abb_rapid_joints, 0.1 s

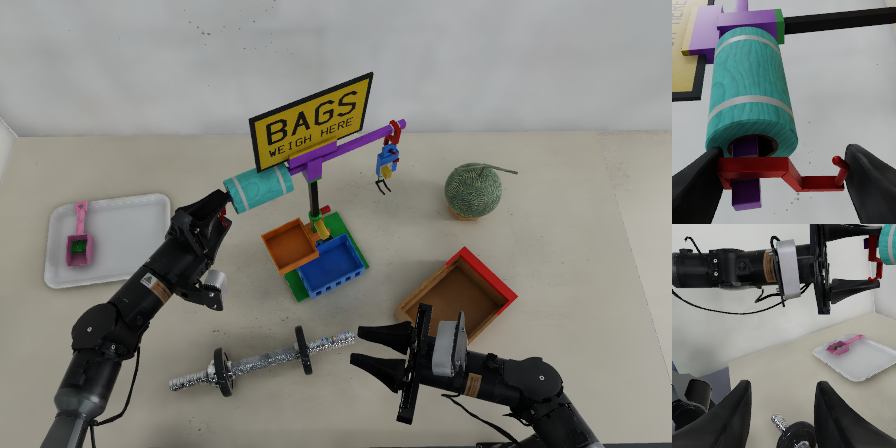R joints 24 48 -31 -82 -52 90, 148 -49 348, 28 96 -8, 92 -29 -26, 35. L joints -6 64 -44 73 -28 27, 344 155 364, 83 -55 -13, -6 14 -99, 67. Camera -2 -7 1046, 43 -1 -90, -2 -100 0
T_ROB_R: MoveAbsJ [24.1,48.0,-30.5,-82.3,-52.5,90.0], vmax, fine, tool0;
T_ROB_R: g_MoveTo 34.9;
T_ROB_L: MoveAbsJ [-6.4,63.9,-44.3,73.0,-28.1,26.7], vmax, fine, tool0;
T_ROB_L: g_MoveTo 67.4;

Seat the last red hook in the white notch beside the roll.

T_ROB_R: g_MoveTo 35.9;
T_ROB_L: MoveAbsJ [-6.3,64.1,-41.2,65.2,-29.0,33.7], vmax, fine, tool0;
T_ROB_L: g_MoveTo 26.8;
